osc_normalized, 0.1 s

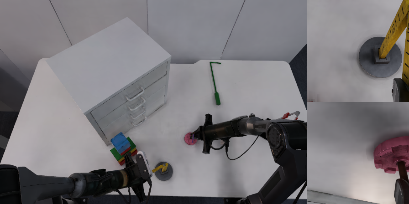R 281 -167 48, 13 60 -79, -98 19 -1, 6. L 117 29 108, 24 -60 -76, -93 -37 0, 7. Camera -11 6 892, 48 0 -88, -1 -100 -1

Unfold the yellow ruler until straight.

[0.000, 0.000, 0.000, 0.000, 0.000, 0.000, 1.00, -0.005, 0.011, 0.025, 0.087, 0.038, 0.000, 1.00]
